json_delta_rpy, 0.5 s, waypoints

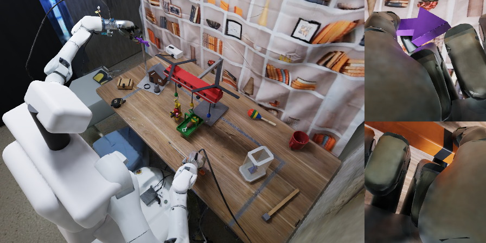R 382 -169 39, 0 17 -98, -100 0 0, 13, tips -39 -150 239, -39 -172 240, -18 -139 143, 9 -133 147, 29 -139 138. L 608 498 381, 18 -69 -70, 98 19 7, 8, tips -9 166 227, -12 181 228, 1 151 133, 23 148 131, 42 154 122. Camera -56 -562 1185, 42 43 -80, 72 -70 0

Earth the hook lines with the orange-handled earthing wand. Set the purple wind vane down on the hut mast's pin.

{"right": {"position": {"x": 0.4, "y": -0.4, "z": 0.3}, "rotation": {"roll": -0.1, "pitch": 0.0, "yaw": -0.2}, "grip": 0.00, "index": {"index_x": 0.1, "index_y": 0.5, "index_z": -0.2}}, "left": {"position": {"x": 38.4, "y": 61.5, "z": 47.4}, "rotation": {"roll": 1.0, "pitch": 1.0, "yaw": 10.7}, "grip": 0.00, "thumb": {"thumb_x": -0.1, "thumb_y": -0.4, "thumb_z": 0.2}, "index": {"index_x": 0.1, "index_y": -0.4, "index_z": -0.2}}}
